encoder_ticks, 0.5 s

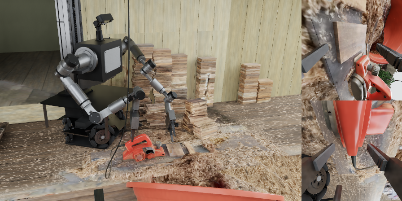R joints 133 -87 -122 -83 28 125 9, 302 -197 140, -11 -5 -99, 45 -89 0, 60. L joints -143 -120 -14 -43 20 58 36, 503 47 56, 39 -71 -59, 28 -52 81, 86. Camera 942 -1615 951, -32 88 -34, 94 34 0
3563,1058,665,1103,2362,3469,2152,60,421,681,1894,1554,2279,2710,2453,86

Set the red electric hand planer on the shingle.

3563,1058,665,1103,2362,3469,2152,59,366,632,1871,1417,2295,2797,2458,54
